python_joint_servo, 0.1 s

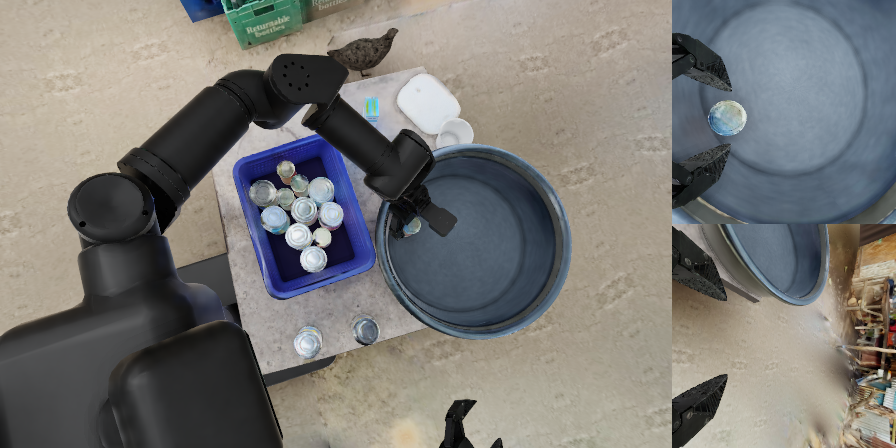R joints 7 -8 -19 -116 12 46 41, 482 -348 205, 78 19 -59, 25 -97 1, 95. L joints 110 142 82 -83 59 44 -11, 481 133 98, 18 -30 -94, -87 -50 -1, 73. Camera 239 81 1113, 4 11 -99, 95 -30 1
right.servo_j([0.125, -0.136, -0.331, -2.018, 0.204, 0.811, 0.714])
right.gripper.move(0.095)
left.servo_j([1.927, 2.480, 1.432, -1.450, 1.034, 0.772, -0.196])
left.gripper.move(0.073)

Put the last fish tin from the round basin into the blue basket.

left.servo_j([1.939, 2.491, 1.426, -1.429, 1.025, 0.758, -0.202])
left.gripper.move(0.072)
